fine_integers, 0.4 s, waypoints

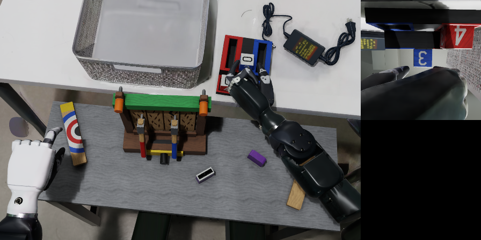R 605 -69 74, 96 -6 -26, 6 100 -1, 38, tips -29 82 168, -31 141 177, -32 98 117, -51 101 113, -69 103 108. L 390 323 76, 74 -12 -66, 67 3 74, 40, tips -12 92 170, -14 149 179, 0 104 118, 20 108 119, 38 109 119. Camera 150 50 875, 36 3 -93, 8 -100 0
60536,-6935,7444,523,18314,-518,3828,-2931,8172,16808,-3128,14074,17725,-3249,9778,11677,-5119,10053,11294,-6885,10290,10761,38963,32265,7649,17065,16692,6393,4022,-1237,9226,16954,-1402,14936,17941,18,10426,11762,1981,10762,11919,3758,10940,11943

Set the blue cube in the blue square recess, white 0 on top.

61476,-6680,6011,489,18327,-374,4640,-2931,8180,16806,-3128,14063,17724,-3249,9778,11677,-5119,10053,11294,-6885,10290,10761,38965,32265,7652,17059,16694,6393,4543,-1236,9251,16949,-1401,14902,17937,18,10426,11761,1980,10763,11917,3758,10940,11943
